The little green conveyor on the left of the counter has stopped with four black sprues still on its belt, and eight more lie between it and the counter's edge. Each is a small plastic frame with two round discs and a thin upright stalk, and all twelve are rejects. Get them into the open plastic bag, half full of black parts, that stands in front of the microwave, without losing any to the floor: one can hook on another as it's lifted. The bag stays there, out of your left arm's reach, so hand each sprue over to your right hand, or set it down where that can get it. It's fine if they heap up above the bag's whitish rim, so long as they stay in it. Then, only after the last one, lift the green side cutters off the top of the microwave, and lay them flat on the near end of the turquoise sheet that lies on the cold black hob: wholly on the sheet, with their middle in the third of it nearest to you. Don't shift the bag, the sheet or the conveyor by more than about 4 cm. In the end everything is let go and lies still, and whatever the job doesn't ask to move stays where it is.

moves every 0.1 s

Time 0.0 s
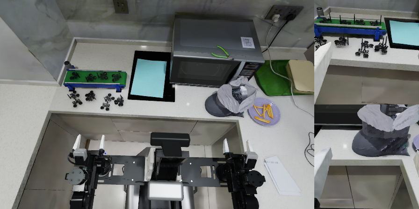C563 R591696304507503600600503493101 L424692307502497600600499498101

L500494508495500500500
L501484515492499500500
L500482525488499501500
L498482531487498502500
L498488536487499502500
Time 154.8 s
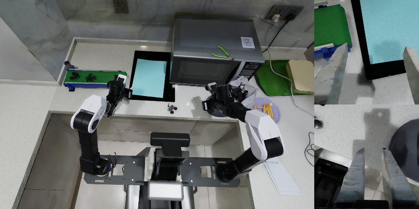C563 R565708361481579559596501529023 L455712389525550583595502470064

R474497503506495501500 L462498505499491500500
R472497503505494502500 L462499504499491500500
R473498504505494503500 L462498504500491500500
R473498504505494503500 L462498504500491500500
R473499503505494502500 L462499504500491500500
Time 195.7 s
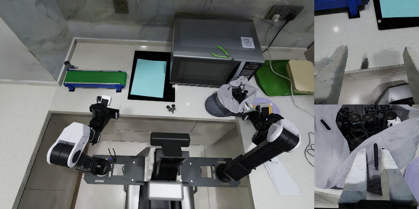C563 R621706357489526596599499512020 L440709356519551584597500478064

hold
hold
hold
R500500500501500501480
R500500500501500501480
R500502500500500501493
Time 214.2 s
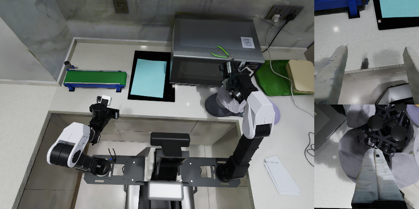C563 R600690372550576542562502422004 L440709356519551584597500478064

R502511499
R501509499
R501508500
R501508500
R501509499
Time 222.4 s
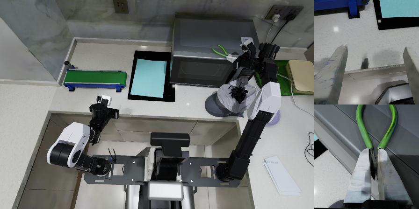C563 R590670409442541570577501564013 L440709356519551584597500478064

R500484494
R500480488
R499483485
R500484487
R500488489
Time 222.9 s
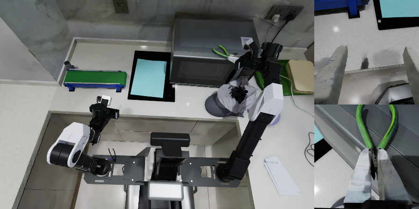C563 R590667405442542570577502563013 L440709356519551584597500478064

R501489491
R501489491
R501489491
R500490493
R500491496
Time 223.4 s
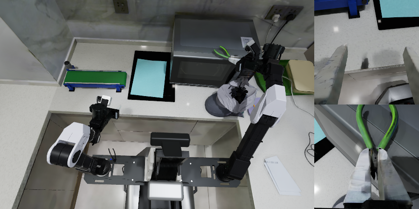C563 R590665402442542570578502563013 L440709356519551584597500478064

R500493498
R500494499
R500495499
R500495499
R501495499
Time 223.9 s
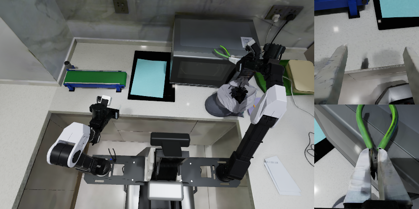C563 R590664401442541571577501563013 L440709356519551584597500478064

R501497499
hold
hold
hold
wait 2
R493500493
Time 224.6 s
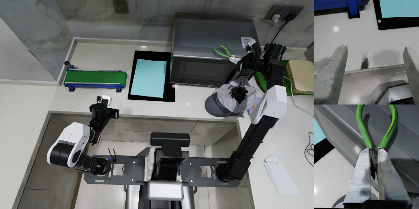C563 R590664401442540571577500563013 L440709356519551584597500478064

R487501485
R479499475
R474495469
R471494467
R471494467
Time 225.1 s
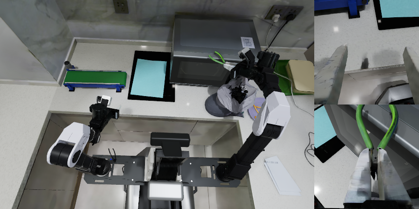C563 R581666391442541571578501563013 L440709356519551584597500478064

R469498470
R468502473
R467507478
R466511481
R466516487
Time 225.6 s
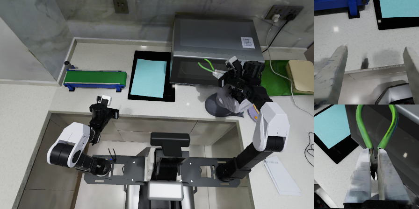C563 R566670382443540572578500563013 L440709356519551584597500478064

R465519491
R466522495
R466524497
R467525498
R467527498
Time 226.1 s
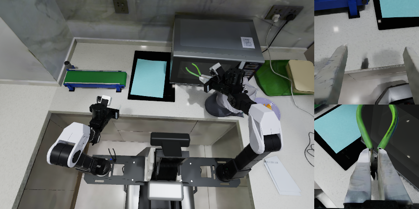C563 R552678381443538572578499563013 L440709356519551584597500478064

R467529498
R466529499
R466529499
R466529499
R467530498
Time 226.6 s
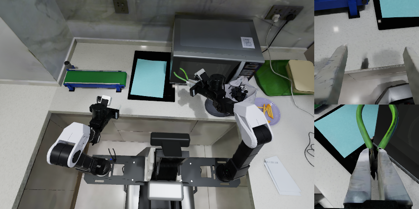C563 R537689381442538572578499563013 L440709356519551584597500478064

R467530498
R467531498
R467531498
R466532498
R467532498
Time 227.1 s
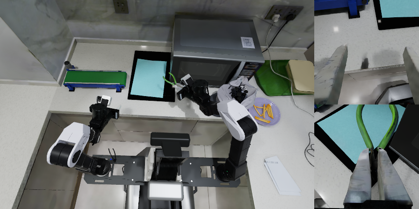C563 R523700382442538572578500563013 L440709356519551584597500478064

R467532498
R467532499
R467531501
R468532503
R469533506
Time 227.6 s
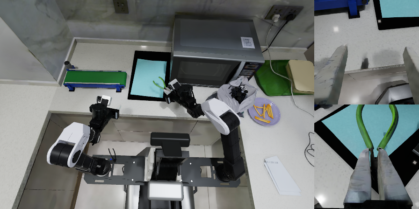C563 R508712383442539571577500563013 L440709356519551584597500478064

R470533508
R472533512
R474534514
R477534518
R479535520
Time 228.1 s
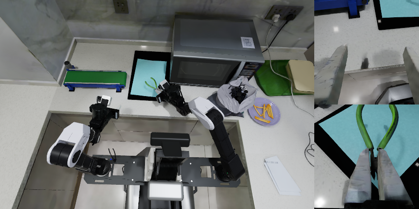C563 R497723391441539571577500564013 L440709356519551584597500478064

R483534521
R487531518
R490527514
R493524510
R495519507
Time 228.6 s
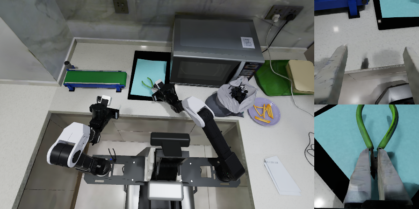C563 R491733398442540571577500564013 L440709356519551584597500478064

R496518505
R497515504
R497512503
R498511502
R498511502
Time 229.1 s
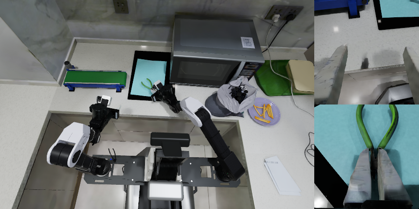C563 R490738400442541570577500564013 L440709356519551584597500478064

R499511502
R499509501
R499506501
R499502501
hold
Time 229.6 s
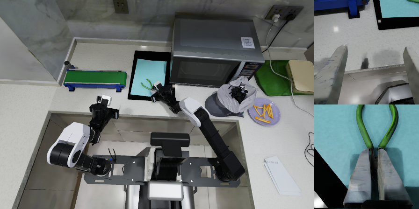C563 R490741400442541570577500564013 L440709356519551584597500478064

hold
hold
R500501500499501500540
R500501500499500500540
R500501500500500500533
R500502499500500500513
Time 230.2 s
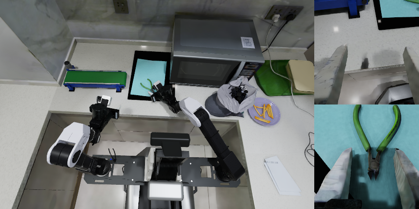C563 R489740401442540571577500563053 L440709356519551584597500478065

R500502499
hold
hold
hold
R503491497
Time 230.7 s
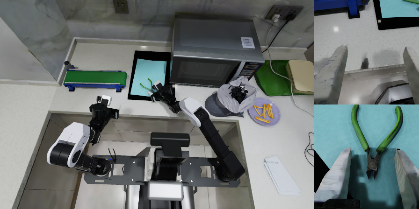C563 R489740401442540571577500563054 L440709356519551584597500478065

R505482495
R510472490
R515466487
R522468484
R525471482
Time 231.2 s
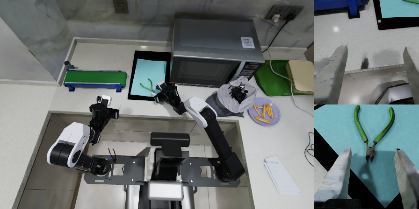C563 R496731394442541570577501563054 L440709356519551584597500478065

R526474481
R526475481
R526475481
R527475481
R527475481
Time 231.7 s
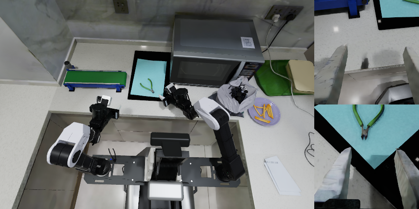C563 R508723384442542570577501563054 L440709356519551584597500478065

R525476482
R516482489
R514484490
R514486490
R515490489
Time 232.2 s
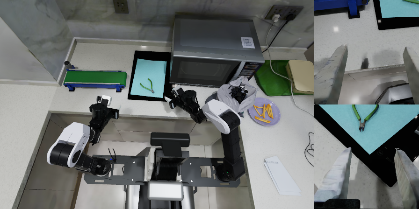C563 R516717377442541570577501563054 L440709356519551584597500478065

R512488492
R510490493
R508492495
R507493496
R506494496
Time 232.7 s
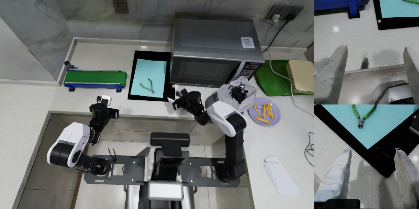C563 R520714374442541571577501563054 L440709356519551584597500478065

R506494496
R506495495
R505496497
R503497499
R502498500
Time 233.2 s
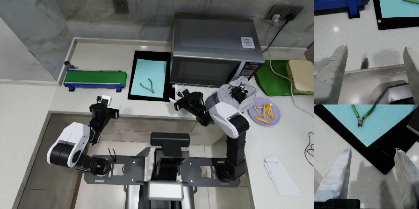C563 R521713373442540571578501563054 L440709356519551584597500478065

hold
hold
hold
hold
hold
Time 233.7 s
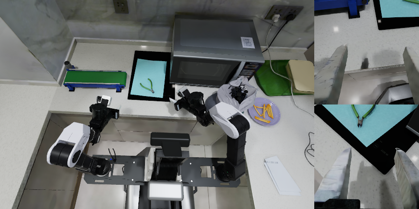C563 R522713373442540571577501563054 L440709356519551584597500478065

hold
hold
hold
hold
hold
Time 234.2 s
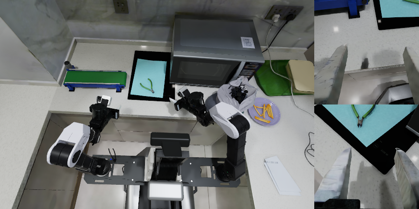C563 R522713373442540571577501563054 L440709356519551584597500478065

hold
hold
hold
hold
hold
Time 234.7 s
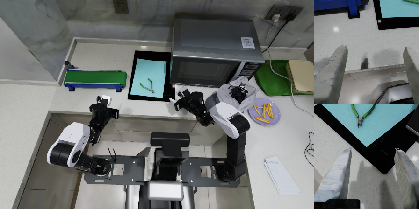C563 R522713373442540571577501563054 L440709356519551584597500478065

done
